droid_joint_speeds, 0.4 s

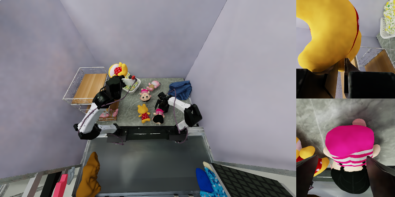R joints 31 86 55 -49 -2 54, 209 -137 81, 12 12 -98, -38 -91 -16, 86. L joints -46 69 101 -46 -48 62, 283 225 510, 99 5 -16, -13 -31 -94, 12. Camera -174 10 971, 52 -2 -86, -2 -100 1

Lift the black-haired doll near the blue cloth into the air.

[-0.01, 0.00, 0.00, 0.00, 0.00, -0.01, 0.00, 0.00, 0.00, 0.00, 0.00, 0.00, 0.00, 1.00]
